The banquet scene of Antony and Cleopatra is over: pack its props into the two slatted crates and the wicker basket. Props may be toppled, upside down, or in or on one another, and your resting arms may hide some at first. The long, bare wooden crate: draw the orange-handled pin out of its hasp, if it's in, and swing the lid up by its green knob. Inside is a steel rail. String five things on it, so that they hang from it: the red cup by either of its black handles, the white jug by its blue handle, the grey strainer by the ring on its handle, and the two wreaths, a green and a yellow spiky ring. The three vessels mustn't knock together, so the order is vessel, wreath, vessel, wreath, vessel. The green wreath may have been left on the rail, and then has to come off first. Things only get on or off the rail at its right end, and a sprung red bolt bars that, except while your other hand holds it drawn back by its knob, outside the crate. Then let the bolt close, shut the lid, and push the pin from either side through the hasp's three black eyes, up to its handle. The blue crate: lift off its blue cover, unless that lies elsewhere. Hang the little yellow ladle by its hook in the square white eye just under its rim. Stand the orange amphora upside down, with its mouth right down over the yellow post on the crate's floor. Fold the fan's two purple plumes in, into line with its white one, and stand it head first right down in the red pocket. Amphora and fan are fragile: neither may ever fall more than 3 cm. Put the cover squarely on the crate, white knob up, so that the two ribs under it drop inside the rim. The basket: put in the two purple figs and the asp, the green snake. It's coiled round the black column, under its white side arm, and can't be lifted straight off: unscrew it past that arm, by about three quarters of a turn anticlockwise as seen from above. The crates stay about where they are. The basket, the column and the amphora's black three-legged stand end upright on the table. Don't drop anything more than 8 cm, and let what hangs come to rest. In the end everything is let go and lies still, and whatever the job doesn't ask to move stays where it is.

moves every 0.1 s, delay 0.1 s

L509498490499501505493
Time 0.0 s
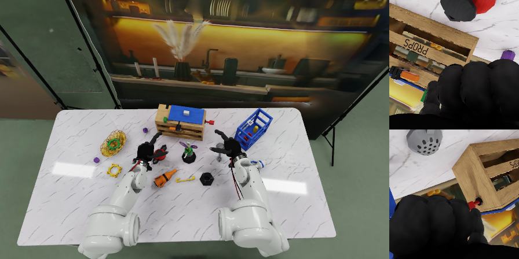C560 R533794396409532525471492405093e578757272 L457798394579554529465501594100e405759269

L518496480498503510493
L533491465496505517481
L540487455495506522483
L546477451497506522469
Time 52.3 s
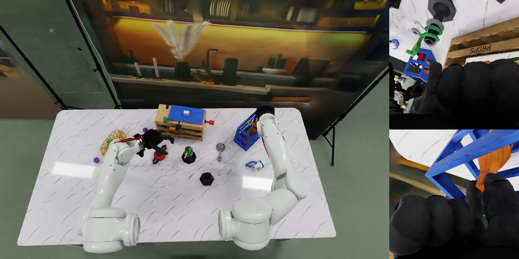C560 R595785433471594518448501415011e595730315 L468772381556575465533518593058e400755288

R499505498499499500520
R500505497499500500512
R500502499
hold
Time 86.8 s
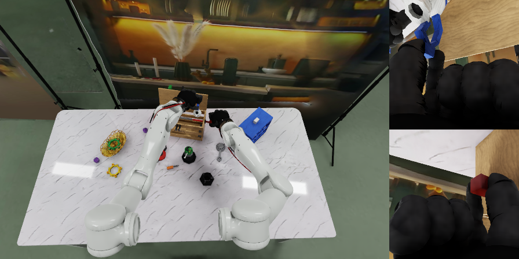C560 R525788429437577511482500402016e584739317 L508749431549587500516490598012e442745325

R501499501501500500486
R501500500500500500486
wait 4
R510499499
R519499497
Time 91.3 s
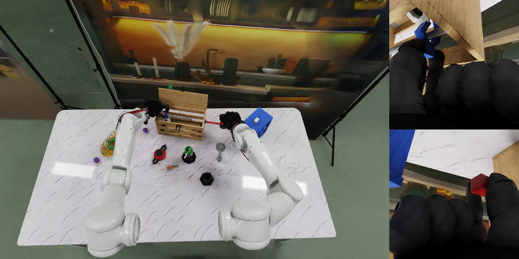C560 R540788426437577511482499402016e592736311 L460782439552585491520498598012e420740328

L494500502
hold
hold
hold
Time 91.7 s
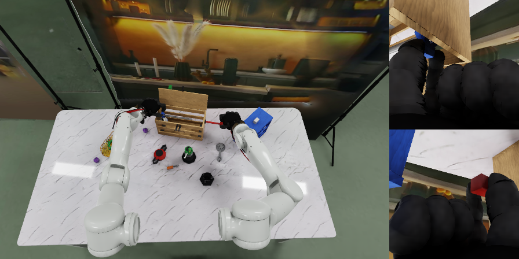C560 R540788426437577511482499402016e592736311 L459782440552585491520498598012e419739328

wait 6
L500500500500500500520
L500500500500500500520
L500500500500500500513
hold
hold
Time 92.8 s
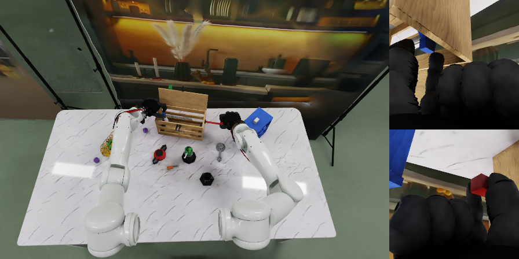C560 R540788426437577511482500402016e592736311 L459782440552585491520498598025e419739328

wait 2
L498488500
L496476500
L482464499501495503500
L469461496500490507500
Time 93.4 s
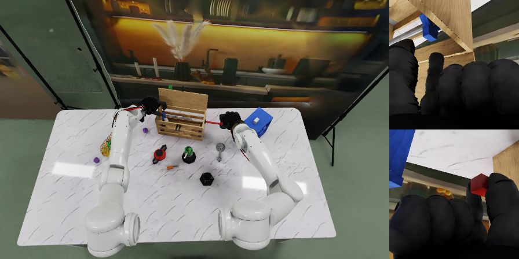C560 R540788426437577511482499402016e592736311 L457774439550586491518499598025e417741326

L457485489499484511500
L451510483499480515500
L449529477497478517500
L452529477497478516500
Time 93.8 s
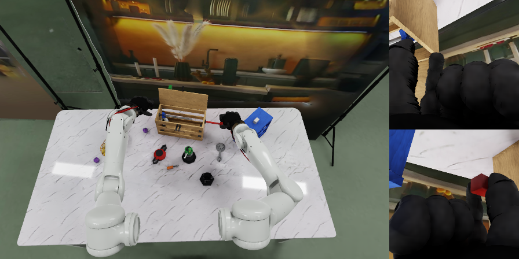C560 R540788426437577511482500402016e592736311 L438774434533595501490503599025e413748317

L452528478496478516500
L452529478496478517500
L453529478497478517500
L454530478496479516500e493505487
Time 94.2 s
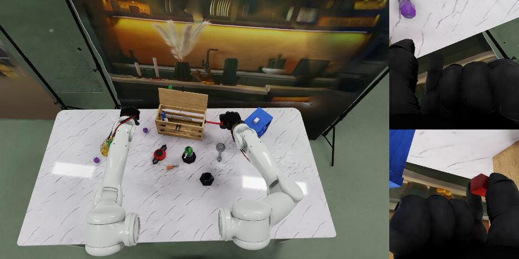C560 R540788426437577511482500402016e592736311 L417785426508600503457501590025e411753308

L453530478496478516500e495502492
L451529479496478517500
L458529480496480515500
L463526483496482513500
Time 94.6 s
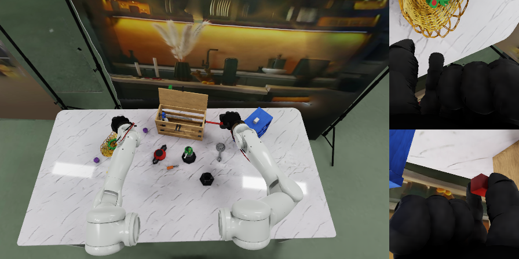C560 R540788426437577511482500402016e592736311 L400795418487599498434493575025e410754305

L481515491498490507500
L495505498
hold
hold
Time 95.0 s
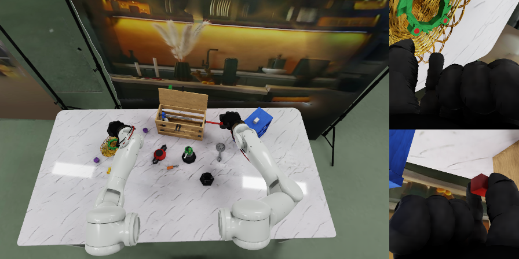C560 R540788426437577511482500402016e592736311 L393800415479597493426489567025e412754306

hold
L499508500
L498516500
L497523499500501500500
L497525499
L497523498
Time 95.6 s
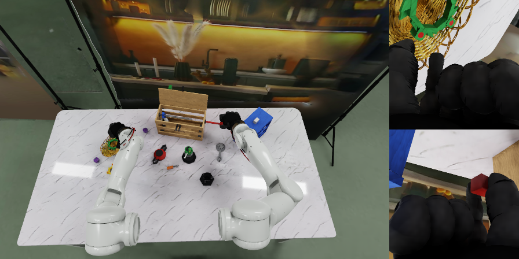C560 R540788426437577511482500402016e592736311 L392806415478597495427487567026e413754306

L498518498
L498508499
L499503499
L499500500501500500472
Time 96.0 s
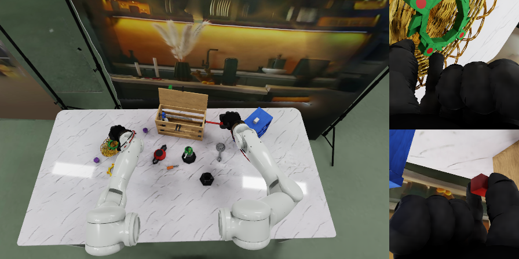C560 R540788426437577511482500402016e592736311 L391811415478597494427488568026e414755307

L499500500501499500472
L499501499500499499495
L500501499499500499495
hold
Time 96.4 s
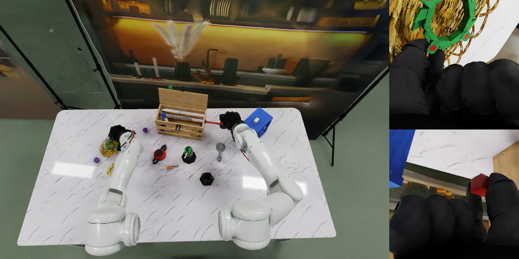C560 R540788426437577511482500402016e592736311 L391812415479598494427488567007e414755307

L499489500
L499478500
L499473501
L499473501
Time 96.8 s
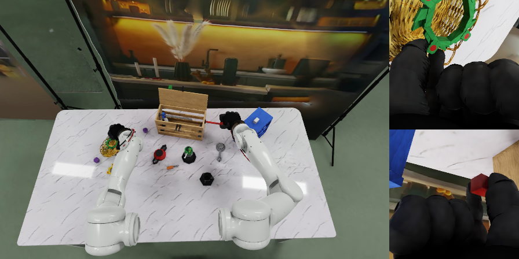C560 R540788426437577511482500402016e592736311 L392805415479598494427489567007e412754306

L499484500
L499494500
hold
hold
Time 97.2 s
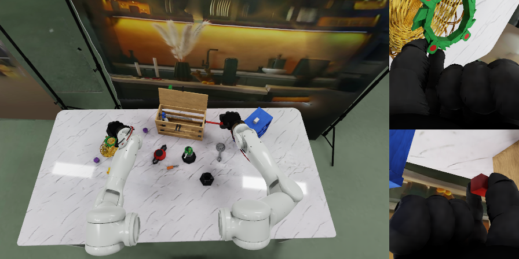C560 R540788426437577511482500402016e592736311 L391801415479598494427488567007e411754306

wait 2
L514493502502502497496
L529486504503504494496
L546478506505507491496
L556475507505509489496
L561473508506509488496
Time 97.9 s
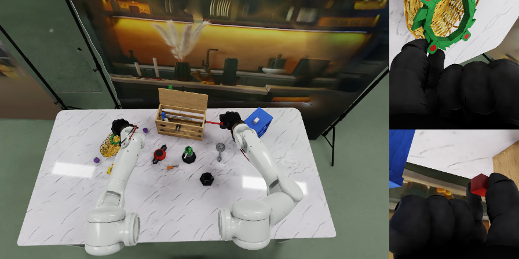C560 R540788426437577511482500402016e592736311 L407793417490599501432493573007e413755305

L561472509506509488496
L561472508506509487496
L560470508506509487496
L559467508507509488496
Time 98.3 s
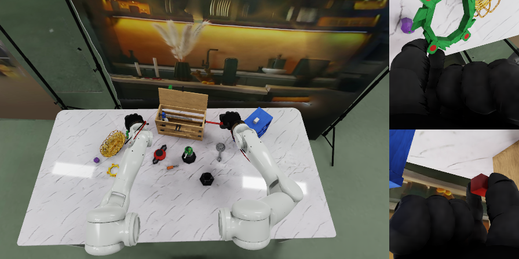C560 R540788426437577511482500402016e592736311 L430783420508599509440498580007e419757305

L558465508508509488496
L557462508510509487496
L554460507510509487496
L556464507510510486496
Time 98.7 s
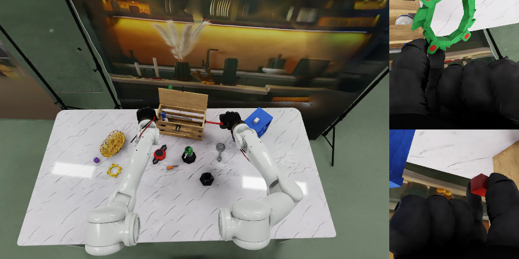C560 R540788426437577511482500402016e592736311 L450770423524595518449497586007e424757307

L559469508509511486496
L562480507507512486496
L564487507506513486496
L565495507504514486496
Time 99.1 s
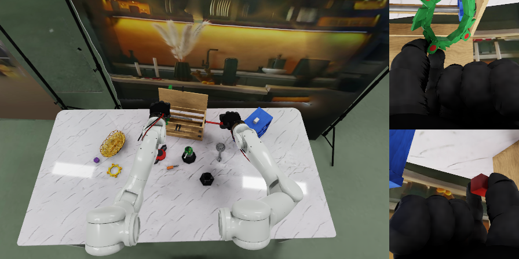C560 R540788426437577511482500402016e592736311 L477759427549584523465495593007e433757309

L565497507504514486496
L564498507504514486496
L565499507504514486496e519490514
L554511507503512488496
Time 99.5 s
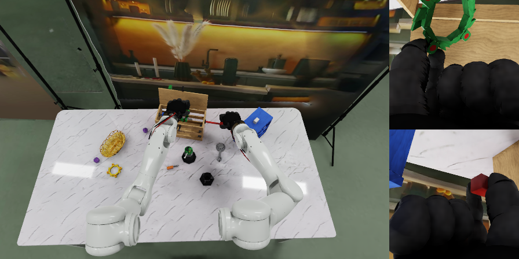C560 R540788426437577511482500402016e592736311 L500758430567572518481494598007e441755311

L542523505502510492496
L522537502500505496496
L508543500
L501538499
